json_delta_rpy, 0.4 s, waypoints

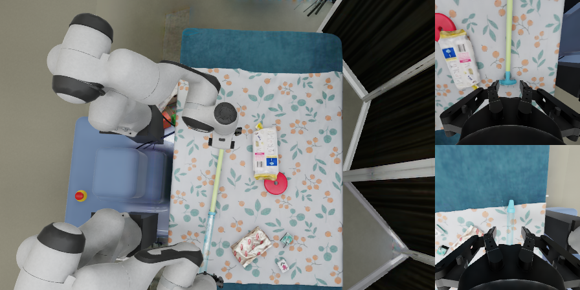R 339 -364 125, -1 1 -100, -100 7 1, 60. L 378 178 124, -1 -1 -100, -100 8 0, 50. Camera 367 -53 1490, -1 13 -99, 100 6 0

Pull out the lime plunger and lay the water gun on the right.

{"right": {"position": {"x": 0.5, "y": -0.9, "z": 0.9}, "rotation": {"roll": -0.2, "pitch": -0.1, "yaw": 0.0}}, "left": {"position": {"x": 0.9, "y": 1.0, "z": 0.4}, "rotation": {"roll": 0.1, "pitch": -0.1, "yaw": 0.0}}}
